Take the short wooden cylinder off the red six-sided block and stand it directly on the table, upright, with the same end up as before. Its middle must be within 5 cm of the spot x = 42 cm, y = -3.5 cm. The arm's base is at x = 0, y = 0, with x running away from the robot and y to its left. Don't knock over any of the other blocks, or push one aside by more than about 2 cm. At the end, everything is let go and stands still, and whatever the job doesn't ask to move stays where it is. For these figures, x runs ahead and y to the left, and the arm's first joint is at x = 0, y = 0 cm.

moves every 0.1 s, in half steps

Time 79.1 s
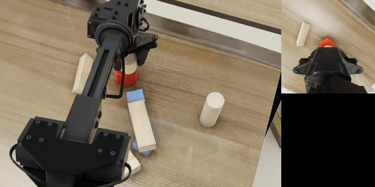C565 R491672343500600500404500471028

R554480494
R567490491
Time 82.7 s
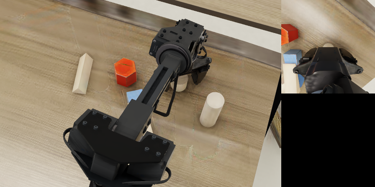C565 R514683340500600501404500473049

R501402498
R503432503
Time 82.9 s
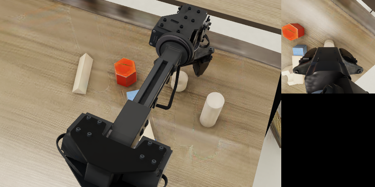C565 R514676340500600500404500473049

R501472502
R501492498
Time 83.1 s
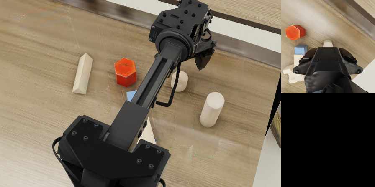C565 R514672341501600503404502473049

R499498496
R499500496
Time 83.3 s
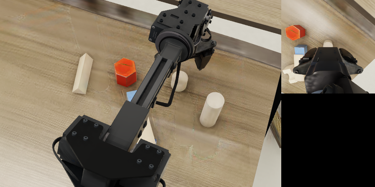C565 R514672341501600503404502473049

hold
hold
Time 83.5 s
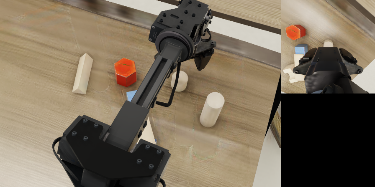C565 R514672341501600502404501473049

hold
hold
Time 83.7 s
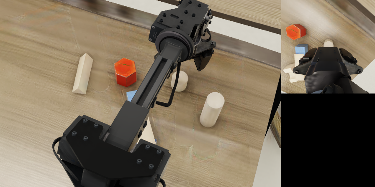C565 R514672340501600502404501473049

hold
hold
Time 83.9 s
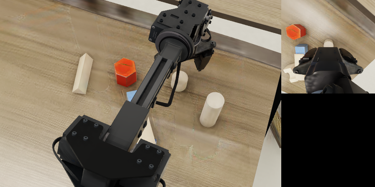C565 R514672340501600502404501473049

hold
hold
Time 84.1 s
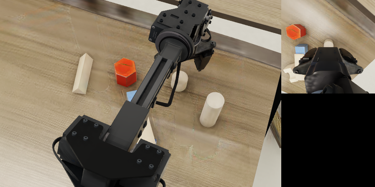C565 R514672340501600502404501473049

hold
hold
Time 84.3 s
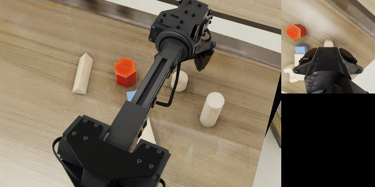C565 R514672340501600502404501473049

hold
hold
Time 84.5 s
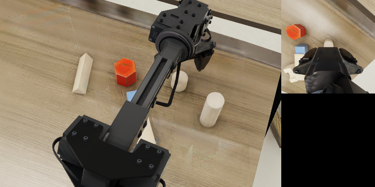C565 R514672340501600502404501473049

hold
hold
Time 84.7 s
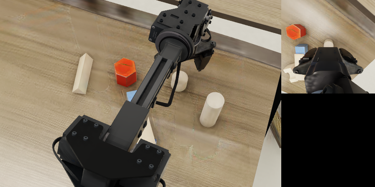C565 R514672340501600502404501473049

done
